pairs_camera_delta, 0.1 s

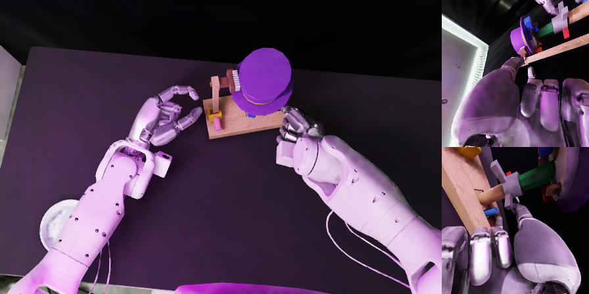R 133 -105 931, -73 -58 37, -37 -13 -92, 35, tips -49 -73 200, -45 -117 200, -24 -78 97, -4 -79 90, 16 -86 80. L -51 -93 816, 97 -24 -2, -21 -89 41, 21, tips -42 85 193, -41 113 193, -24 82 99, -5 83 92, 16 87 82. Camera 953, 0 -26 -97

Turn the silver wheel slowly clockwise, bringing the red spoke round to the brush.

R: position x=+1 y=+5 z=-1 rotation rx=-0.1 ry=+0.1 rz=+0.1 grip=+2 thumb thumb_x=+0 thumb_y=+0 thumb_z=+0 index index_x=+0 index_y=+0 index_z=+0 | L: position x=+0 y=+0 z=+0 grip=+2 thumb thumb_x=+0 thumb_y=+1 thumb_z=+0 middle middle_x=+0 middle_y=+0 middle_z=+0 ring ring_x=+0 ring_y=+0 ring_z=+0
